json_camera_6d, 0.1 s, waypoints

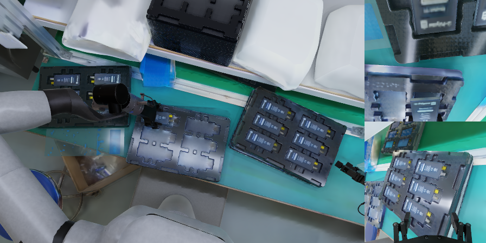R 515 141 865, -49 -49 72, 77 15 62, 71. L -85 -17 968, 41 22 89, 9 -98 20, 43. Camera 998, 0 -19 -98
{"right": {"position": [0.515, 0.141, 0.865], "rotation": [0.420, -0.855, -0.303, 0.766, 0.155, 0.624], "gripper": 0.071}, "left": {"position": [-0.085, -0.017, 0.968], "rotation": [-0.907, -0.001, 0.420, 0.093, -0.976, 0.197], "gripper": 0.043}}

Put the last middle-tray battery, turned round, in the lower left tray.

{"right": {"position": [0.515, 0.141, 0.865], "rotation": [0.411, -0.860, -0.301, 0.767, 0.148, 0.624], "gripper": 0.071}, "left": {"position": [-0.138, -0.023, 0.954], "rotation": [-0.864, 0.443, 0.239, -0.389, -0.889, 0.240], "gripper": 0.029}}
